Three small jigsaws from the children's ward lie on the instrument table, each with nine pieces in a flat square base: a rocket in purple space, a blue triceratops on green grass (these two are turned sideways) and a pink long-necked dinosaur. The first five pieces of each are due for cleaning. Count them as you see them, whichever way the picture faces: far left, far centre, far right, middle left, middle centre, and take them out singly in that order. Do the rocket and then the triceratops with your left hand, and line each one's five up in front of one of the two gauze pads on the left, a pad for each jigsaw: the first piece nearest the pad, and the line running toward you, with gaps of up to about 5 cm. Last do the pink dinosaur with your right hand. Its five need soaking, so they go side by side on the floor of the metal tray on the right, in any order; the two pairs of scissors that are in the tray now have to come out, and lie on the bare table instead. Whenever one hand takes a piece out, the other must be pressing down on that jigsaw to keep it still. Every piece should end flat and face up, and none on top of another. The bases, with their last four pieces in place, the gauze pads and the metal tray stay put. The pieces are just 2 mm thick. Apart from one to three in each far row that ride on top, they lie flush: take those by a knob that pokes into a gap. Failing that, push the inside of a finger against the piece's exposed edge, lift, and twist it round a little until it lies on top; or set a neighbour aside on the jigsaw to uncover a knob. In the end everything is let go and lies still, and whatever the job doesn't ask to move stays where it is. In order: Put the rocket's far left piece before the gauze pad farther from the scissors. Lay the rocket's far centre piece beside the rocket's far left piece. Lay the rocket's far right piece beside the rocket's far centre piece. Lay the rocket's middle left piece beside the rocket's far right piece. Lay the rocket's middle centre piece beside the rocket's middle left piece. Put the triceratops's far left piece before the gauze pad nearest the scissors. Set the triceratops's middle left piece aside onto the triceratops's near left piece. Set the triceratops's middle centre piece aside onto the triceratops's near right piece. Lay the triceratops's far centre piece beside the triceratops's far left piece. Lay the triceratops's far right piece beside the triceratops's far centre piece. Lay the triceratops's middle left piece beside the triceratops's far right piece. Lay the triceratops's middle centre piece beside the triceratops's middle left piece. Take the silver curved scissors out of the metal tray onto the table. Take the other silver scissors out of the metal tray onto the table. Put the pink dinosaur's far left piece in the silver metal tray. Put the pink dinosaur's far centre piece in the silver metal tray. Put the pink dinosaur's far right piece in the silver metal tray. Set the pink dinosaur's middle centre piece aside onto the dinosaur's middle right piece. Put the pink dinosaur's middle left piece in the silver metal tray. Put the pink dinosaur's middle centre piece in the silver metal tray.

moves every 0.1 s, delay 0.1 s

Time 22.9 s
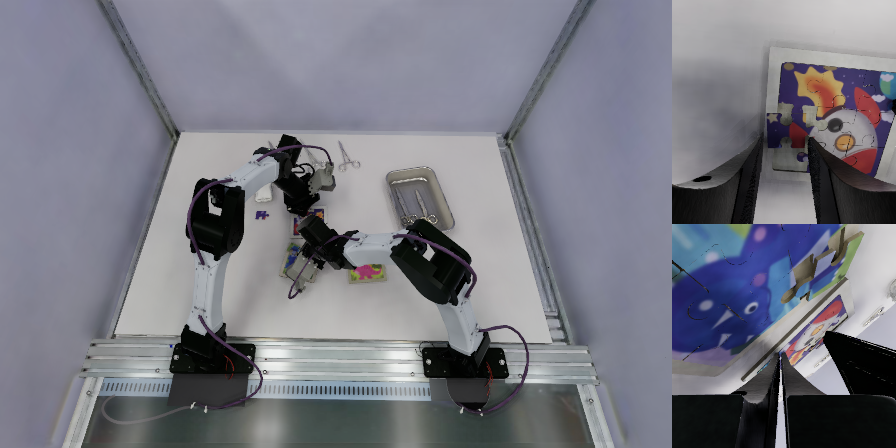C558 R484734382461577550430440538000 L478731406548587507512502401029

R500503496 L500501496499500499491
R500503496 L500501496499500499491
R499503496 L500501496499500499491
R499503496 L501493497500500499490
R499503496498498500500 L502485499502500498490
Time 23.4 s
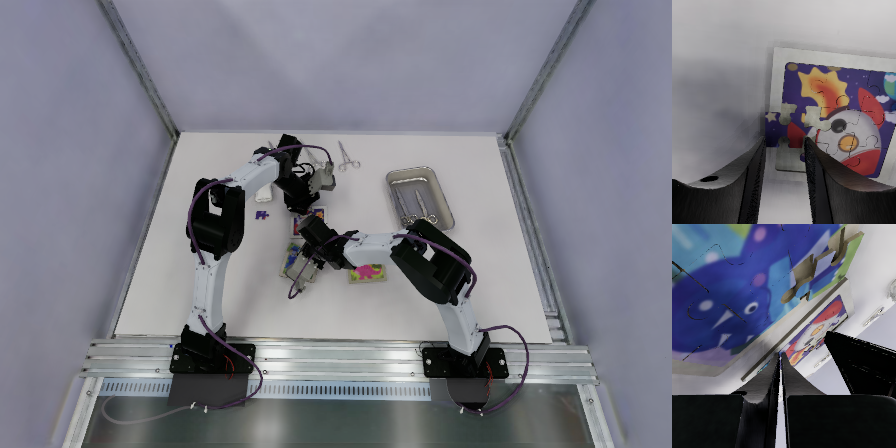C558 R484734382461577550430440538000 L478731406548587507512502401029

R500503496 L503478500504500498490
R499503496 L503471502506500497490
R499503496 L502471502506500497490
R499503496 L502472502506500497490
R499503496 L503474503506500497490
R499503496 L503476504506500497490
